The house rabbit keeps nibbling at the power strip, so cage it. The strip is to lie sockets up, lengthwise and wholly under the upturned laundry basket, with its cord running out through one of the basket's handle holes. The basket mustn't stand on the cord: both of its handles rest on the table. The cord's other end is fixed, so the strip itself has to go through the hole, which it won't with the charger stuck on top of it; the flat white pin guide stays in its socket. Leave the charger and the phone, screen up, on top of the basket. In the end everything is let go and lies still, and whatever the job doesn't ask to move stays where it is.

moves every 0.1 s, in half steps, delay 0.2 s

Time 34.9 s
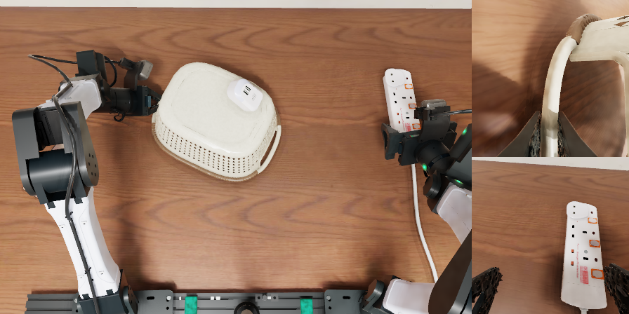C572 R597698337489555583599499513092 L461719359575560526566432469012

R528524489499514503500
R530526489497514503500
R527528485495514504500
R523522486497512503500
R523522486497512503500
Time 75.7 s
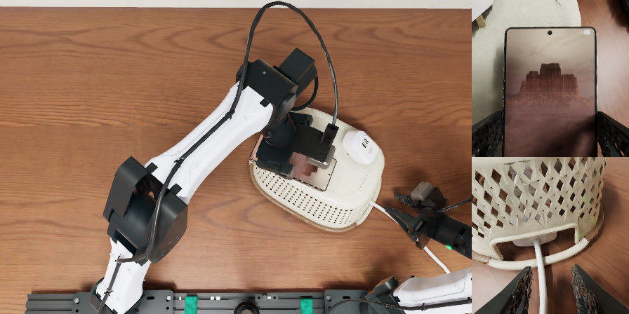C572 R586711296438553558569501573034 L533684309539589475456494410074

L546488500508516493490
L532492501508512493490
L521494506506508494490
L519498509506506494490
L519500509506506494490
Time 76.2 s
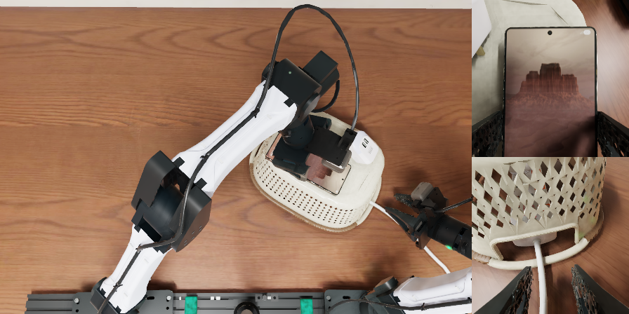C572 R587711296438553558569501573034 L540688309536589472449493414074

L519496507508506491490
L518496505506506494490
L515500502505506494490
L515506500503506497490
L515502500505506496490
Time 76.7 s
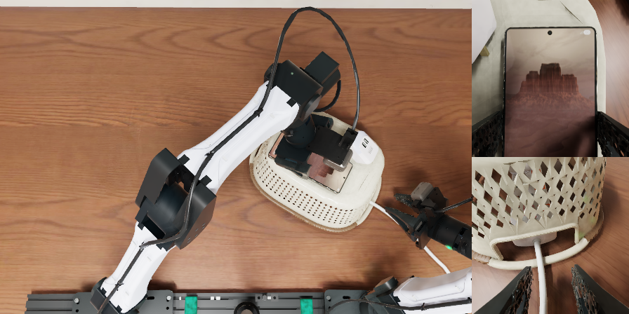C572 R587711296438553558569501573034 L542690311538589473449495414074

L512500498503506497490
L511500496501506497490
L509500495501506497490
L509500495501506497490
L509500495501506497490
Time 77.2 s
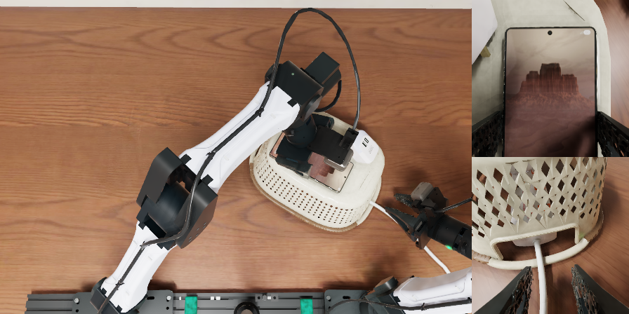C572 R587711296438553558569501573034 L542690311538589474449497414074

L509500495
L510500497
L508500498
L504500499
hold
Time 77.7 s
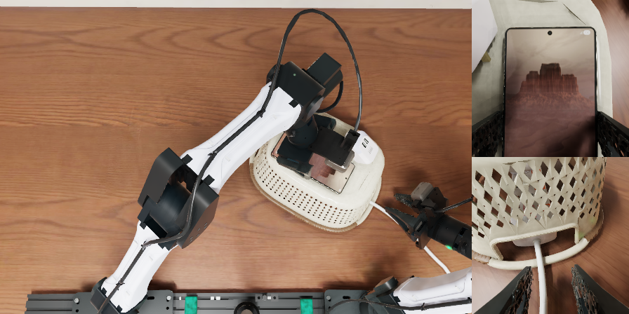C572 R587711296438553558569501573034 L543690311538588473446498416074

hold
L500500500500498500520
L500500500500498500520
L500500500500498500517
L496498501
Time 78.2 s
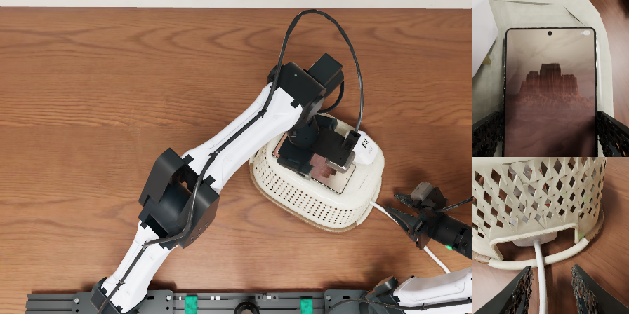C572 R587711296438553558569501573034 L544691310538588473446498416092

L495498504
L494498502
L494474502
L494452502
L484432495
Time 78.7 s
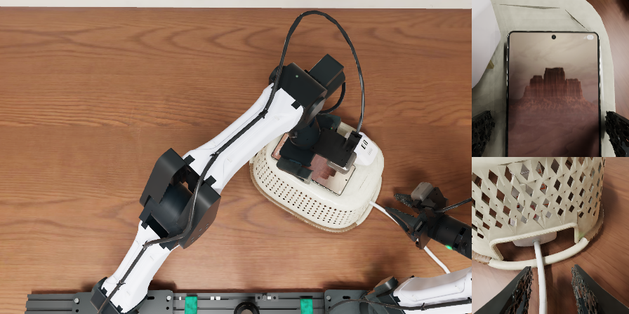C572 R587711296438553558569501573034 L544690310538588472446497416092

L476430489505498496500
L459430475
L446414469505498496500
L457424478507498496500
L474448489507500496500
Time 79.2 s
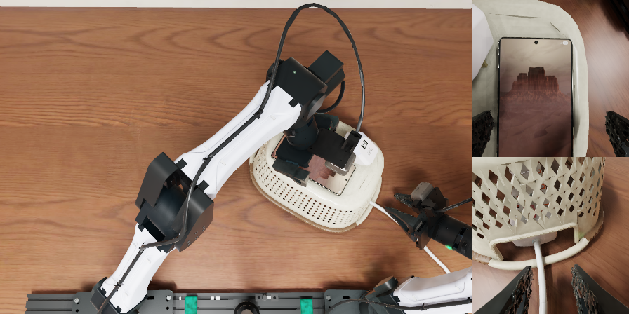C572 R587711296438553558569501573034 L539680305537588471446495416092

L484474497
L485484498
L487482498
L487482498
L490484501
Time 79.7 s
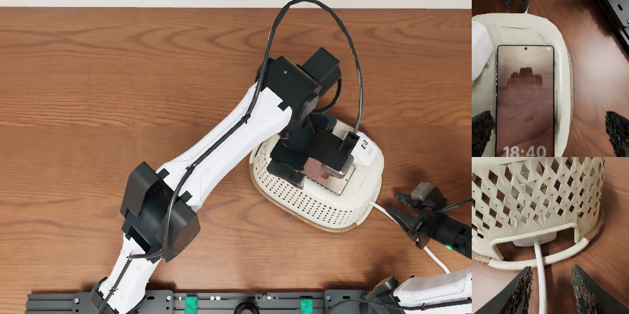C572 R587711296438553558569501573034 L538677304538588472446496416092

L490484503
L493488504
L495494504
L497500503
L497502503
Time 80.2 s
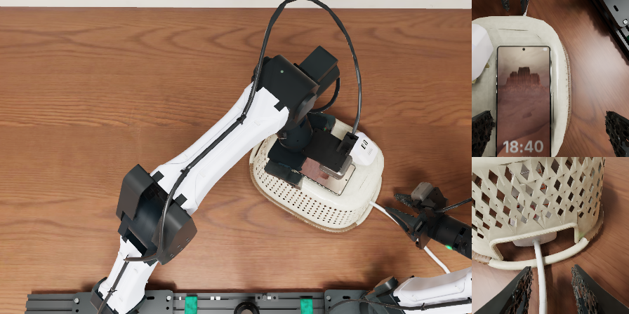C572 R587711296438553558569501573034 L537675304539588473446498416092

hold
hold
hold
hold
hold
hold
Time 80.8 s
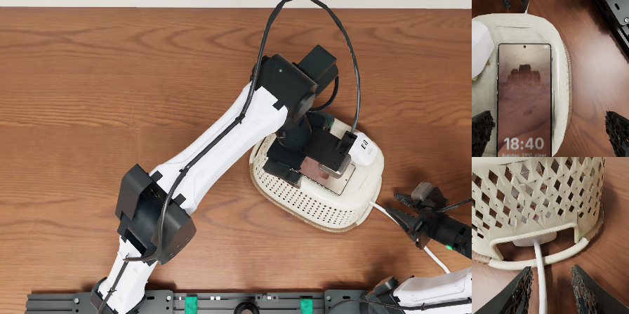C572 R587711296438553558569501573034 L536675304538588473446498416092

hold
hold
hold
hold
hold
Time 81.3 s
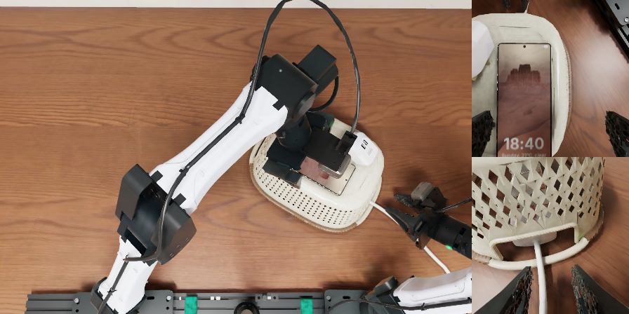C572 R587711296438553558569501573034 L536675304538588473446498416092

hold
hold
hold
hold
hold
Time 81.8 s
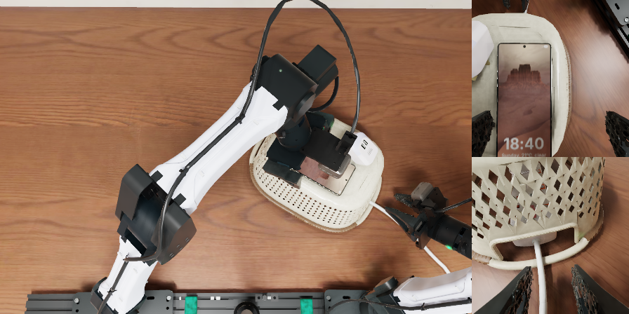C572 R587711296438553558569501573034 L536675304538588473446498416092

done
